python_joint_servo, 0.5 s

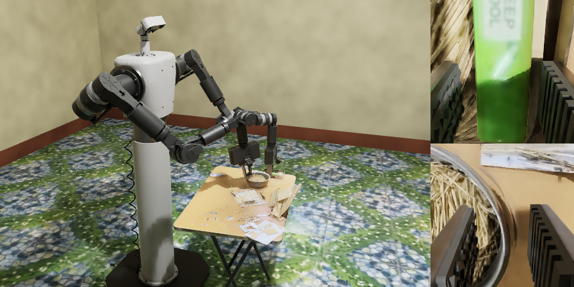R joints -49 109 46 -65 13 99 98, 474 63 91, 14 6 -99, -74 -66 -15, 22. L joints -120 -83 141 -86 -28 100 -53, 542 257 29, 0 0 -100, 4 -100 0, 31. Camera 938 -1681 895, -32 88 -34, 94 34 0
right.servo_j([-0.848, 1.903, 0.798, -1.142, 0.227, 1.731, 1.708])
right.gripper.move(0.022)
left.servo_j([-2.097, -1.442, 2.461, -1.508, -0.492, 1.752, -0.930])
left.gripper.move(0.031)

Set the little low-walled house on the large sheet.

right.servo_j([-0.858, 1.792, 0.737, -1.306, 0.226, 1.979, 1.808])
right.gripper.move(0.036)
